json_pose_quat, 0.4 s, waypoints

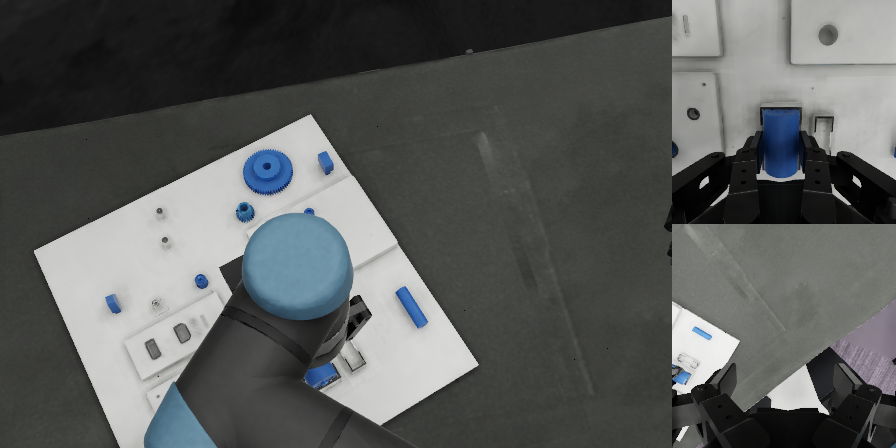R 325 -254 320, 1 -2 -100, -66 -75 0, 85. L 410 50 45, 1 0 -100, 28 -96 0, 31. Camera 239 64 777, 39 -10 -91, -24 -97 0
{"right": {"position": [0.325, -0.254, 0.320], "rotation": [0.006, 0.935, -0.356, 0.008], "gripper": 0.085}, "left": {"position": [0.410, 0.050, 0.045], "rotation": [0.001, -0.990, -0.143, -0.003], "gripper": 0.031}}

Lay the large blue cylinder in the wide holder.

{"right": {"position": [0.325, -0.254, 0.319]}, "left": {"position": [0.410, 0.050, 0.044], "rotation": [0.000, -0.989, -0.147, -0.001], "gripper": 0.046}}
